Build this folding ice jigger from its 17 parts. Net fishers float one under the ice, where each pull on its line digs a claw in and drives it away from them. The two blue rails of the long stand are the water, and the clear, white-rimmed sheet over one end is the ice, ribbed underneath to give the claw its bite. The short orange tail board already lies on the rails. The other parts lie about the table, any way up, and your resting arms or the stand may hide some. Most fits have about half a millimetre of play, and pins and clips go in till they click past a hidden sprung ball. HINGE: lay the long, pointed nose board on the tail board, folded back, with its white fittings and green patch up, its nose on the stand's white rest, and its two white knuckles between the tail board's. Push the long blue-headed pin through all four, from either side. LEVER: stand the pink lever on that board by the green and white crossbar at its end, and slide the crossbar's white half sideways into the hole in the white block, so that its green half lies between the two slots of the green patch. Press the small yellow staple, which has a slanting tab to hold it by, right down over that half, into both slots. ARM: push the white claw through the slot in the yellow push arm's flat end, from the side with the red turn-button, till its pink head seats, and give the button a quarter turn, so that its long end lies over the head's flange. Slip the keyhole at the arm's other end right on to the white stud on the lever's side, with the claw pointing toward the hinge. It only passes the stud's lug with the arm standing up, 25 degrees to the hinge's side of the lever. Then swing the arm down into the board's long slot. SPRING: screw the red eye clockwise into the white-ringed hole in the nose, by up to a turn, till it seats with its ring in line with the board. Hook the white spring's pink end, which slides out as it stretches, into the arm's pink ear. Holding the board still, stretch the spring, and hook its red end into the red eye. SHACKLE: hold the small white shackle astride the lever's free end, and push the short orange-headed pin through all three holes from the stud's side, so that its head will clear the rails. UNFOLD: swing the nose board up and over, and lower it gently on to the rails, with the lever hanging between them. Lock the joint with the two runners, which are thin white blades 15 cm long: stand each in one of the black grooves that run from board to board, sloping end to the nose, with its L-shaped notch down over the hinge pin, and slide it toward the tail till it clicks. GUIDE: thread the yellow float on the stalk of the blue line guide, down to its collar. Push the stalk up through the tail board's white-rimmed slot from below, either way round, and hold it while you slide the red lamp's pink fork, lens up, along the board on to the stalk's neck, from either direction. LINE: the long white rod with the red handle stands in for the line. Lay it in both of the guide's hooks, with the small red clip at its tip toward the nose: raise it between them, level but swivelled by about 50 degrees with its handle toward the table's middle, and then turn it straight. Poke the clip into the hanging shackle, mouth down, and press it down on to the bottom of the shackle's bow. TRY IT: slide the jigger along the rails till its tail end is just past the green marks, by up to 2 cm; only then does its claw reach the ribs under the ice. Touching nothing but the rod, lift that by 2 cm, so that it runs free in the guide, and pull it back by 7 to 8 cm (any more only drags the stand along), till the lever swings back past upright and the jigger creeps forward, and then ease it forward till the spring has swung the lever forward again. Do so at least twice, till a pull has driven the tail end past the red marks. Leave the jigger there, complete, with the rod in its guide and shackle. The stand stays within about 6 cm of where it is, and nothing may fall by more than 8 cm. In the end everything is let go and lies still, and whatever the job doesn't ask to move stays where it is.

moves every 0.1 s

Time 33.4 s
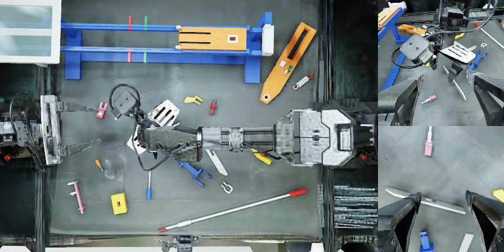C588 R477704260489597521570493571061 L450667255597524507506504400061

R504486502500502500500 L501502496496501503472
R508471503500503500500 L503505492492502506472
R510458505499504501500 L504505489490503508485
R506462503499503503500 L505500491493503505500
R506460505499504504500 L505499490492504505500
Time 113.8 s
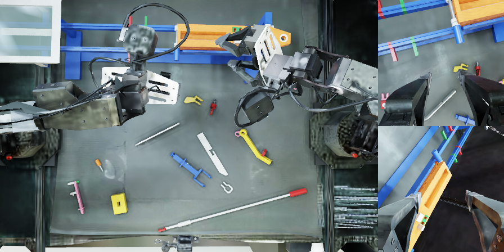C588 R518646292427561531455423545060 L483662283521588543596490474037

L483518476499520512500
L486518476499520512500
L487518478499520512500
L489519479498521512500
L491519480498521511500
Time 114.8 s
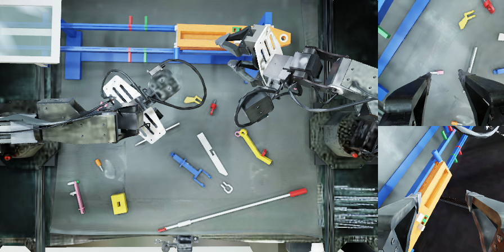C588 R518646292427561531455423545060 L477672269516595528561513422038

L502522486497521510500
L504520488497521509500
L507519489497521508500
L510518491497521507500
L513517493497521507500
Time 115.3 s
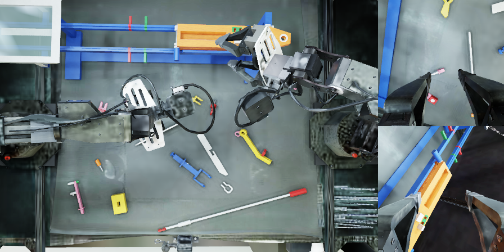C588 R518646292427561531455423545060 L479678265512597520533515407038

L515515494496521506500
L516516497496520505500
L517516499496520505500
L519516501496520505500
L522515501496520504500
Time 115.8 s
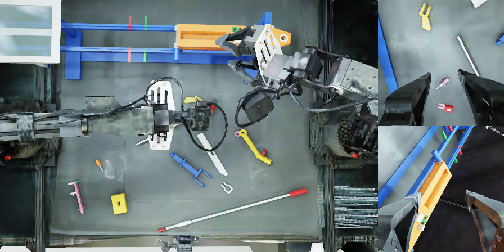C588 R518646292427561531455423545060 L487684264510599511494512401038

L523515502496520504500
L525515503495520504500
L527515505495520503500
L531514508495520503500
L534514511495520503500
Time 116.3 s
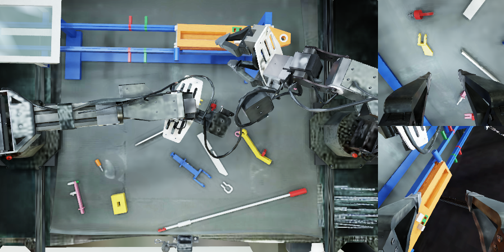C588 R518646292427561531455423545060 L499690267507600503460505408038

L531515514495515502500
L525516517496510501500
L517513515497506500500
L510513512498503500500
L505513509
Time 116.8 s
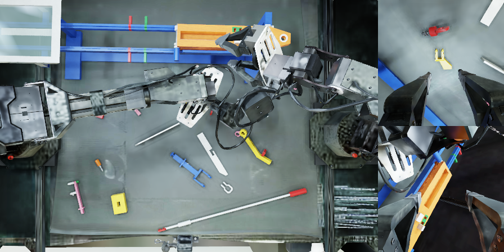C588 R518646292427561531455423545060 L507696274505600499448502414038

L502510506
L502509504
L502509502
L501510501
L500507500
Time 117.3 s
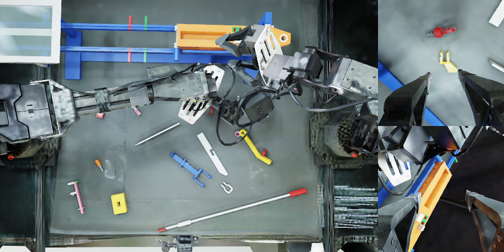C588 R518646292427561531455423545060 L509699276506600499448502415038

L499508500
L498511499
L498512499
L497510499
L497508499
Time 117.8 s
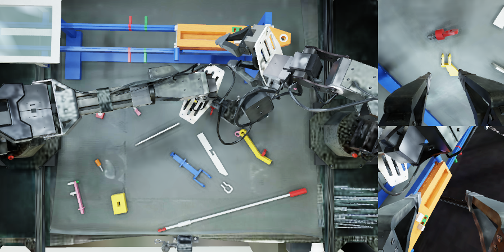C588 R518646292427561531455423545060 L509702276506600499448502415038

L497505499
L497505499
L496505499
L497505499
L498504500
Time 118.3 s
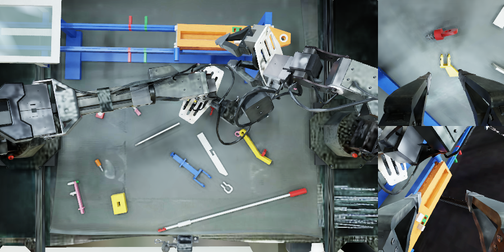C588 R518646292427561531455423545060 L509703276506600498448501414038

L498502499
L498501500
L500500499
hold
hold
L501506499
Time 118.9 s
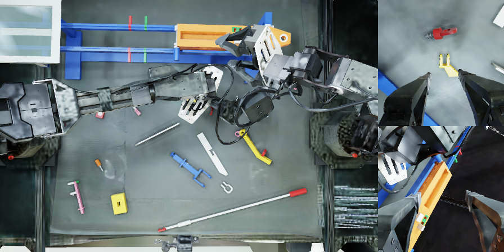C588 R518646292427561531455423545060 L508704276505600498448501414038

L501513499499500499500
L501516499
L501514499499501500500
L501512499
L500510500499500500500
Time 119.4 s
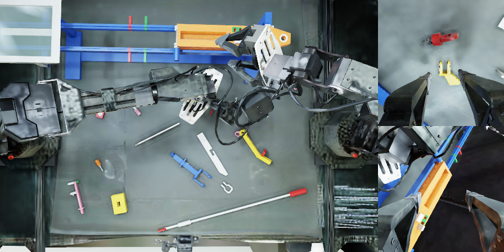C588 R518646292427561531455423545060 L509709275506600496447500415038

L500510499
L500506499
L500506500499500500500
L501508500
L500506500
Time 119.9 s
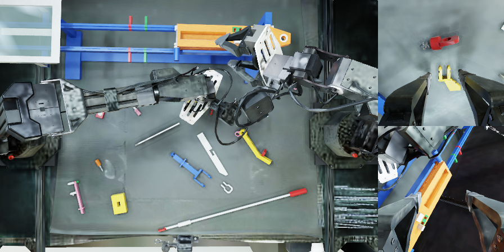C588 R518646292427561531455423545060 L509712275506600495447499415038

L500502502
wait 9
L500501499
L501501499
L500502500
hold
L500502499
L499503500
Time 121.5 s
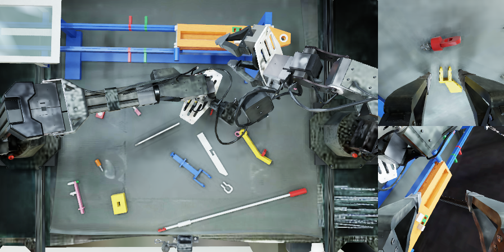C588 R518646292427561531455423545060 L509713275506600495447499415038

L499504500
L499504500
L499504499
L498504499
L499503500
